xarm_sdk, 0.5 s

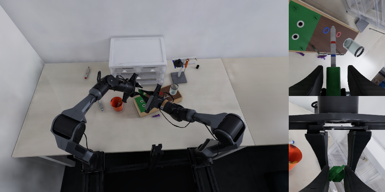R 294 10 233, 65 74 -18, 67 -44 60, 18. L 321 30 221, 25 -64 -72, 66 -43 61, 31. Camera -159 30 990, 50 -3 -87, -5 -100 1
right.set_servo_cartesian([293.6, 10.3, 233.4, 106.6, -51.5, 125.7])
right.set_gripper_position(152)
left.set_servo_cartesian([321.5, 29.8, 220.6, 139.9, 18.8, 41.8])
left.set_gripper_position(271)

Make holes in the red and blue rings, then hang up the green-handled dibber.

right.set_servo_cartesian([310.8, -6.4, 226.0, 138.2, -60.3, 91.2])
right.set_gripper_position(103)
left.set_servo_cartesian([365.6, 67.4, 242.8, 131.8, 20.3, 33.7])
left.set_gripper_position(434)
